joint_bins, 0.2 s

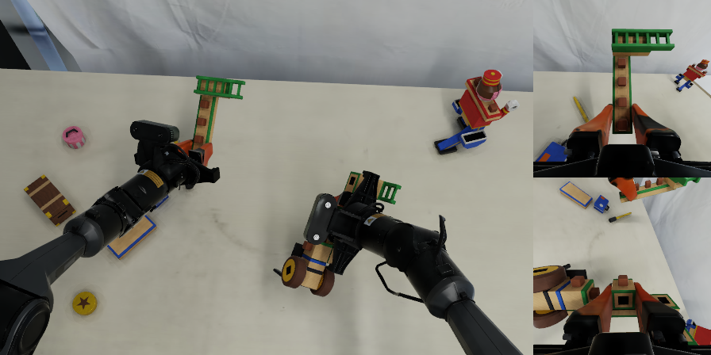R joints 11 86 -49 35 24 -86, 338 -134 178, 53 39 -76, 85 -32 43, 31. L joints -22 105 -56 29 -19 -43, 465 105 159, 78 -41 -47, -32 -91 26, 31. Camera -17 -42 989, 46 2 -89, 4 -100 0

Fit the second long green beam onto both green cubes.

132 129 124 127 133 134 0 121 122 136 137 116 107 0
